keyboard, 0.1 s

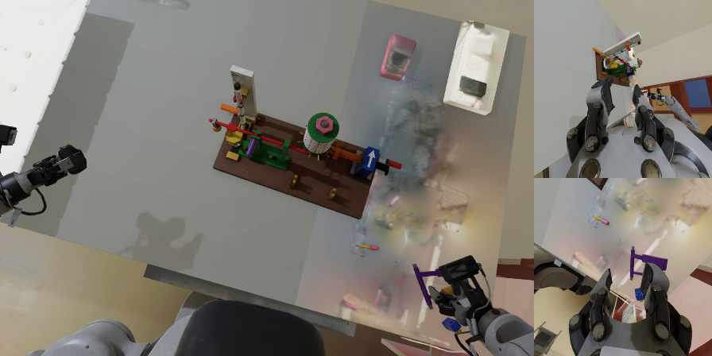R 407 873 -68, -20 88 42, 94 6 33, 51. L -395 727 203, 80 24 55, 44 -86 -26, 32. Camera 1031, 0 98 21, 100 0 0

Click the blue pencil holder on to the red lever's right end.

R> d8 f4 s11 i1 q2 x1
